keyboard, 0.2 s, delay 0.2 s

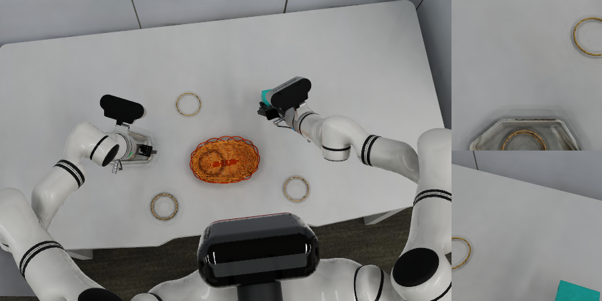R 117 1273 481, -31 77 55, 87 0 49, 46. L -218 1284 364, 8 96 26, 96 -1 -27, 18. Camera 1366, 0 96 27, 100 0 0

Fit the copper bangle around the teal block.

R> d2 r17 s18 q8 x5 L> d23 r17 s9
